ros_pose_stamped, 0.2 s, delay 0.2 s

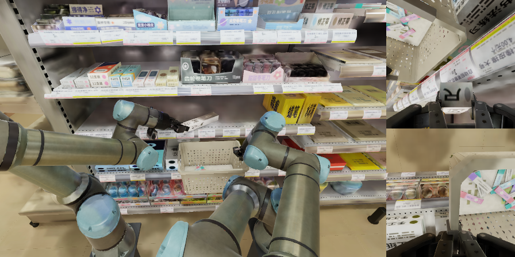R 288 -234 720, 41 11 -91, 0 99 12, 4. L 380 32 845, 45 -71 -55, 84 54 0, 37. Camera -329 15 1316, 83 -3 -56, -4 -100 -1
right_pose: {position: {x: 0.2881, y: -0.2341, z: 0.7205}, orientation: {x: 0.014, y: 0.976, z: 0.060, w: 0.207}}
right_gripper: {position: 0.0044}
left_pose: {position: {x: 0.3798, y: 0.0319, z: 0.8455}, orientation: {x: 0.420, y: 0.772, z: -0.229, w: 0.418}}
left_gripper: {position: 0.0366}

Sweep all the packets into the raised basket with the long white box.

right_pose: {position: {x: 0.2828, y: -0.2117, z: 0.7147}, orientation: {x: 0.015, y: 0.977, z: 0.059, w: 0.206}}
right_gripper: {position: 0.0005}
left_pose: {position: {x: 0.3886, y: 0.0498, z: 0.8453}, orientation: {x: 0.383, y: 0.791, z: -0.209, w: 0.429}}
left_gripper: {position: 0.0000}
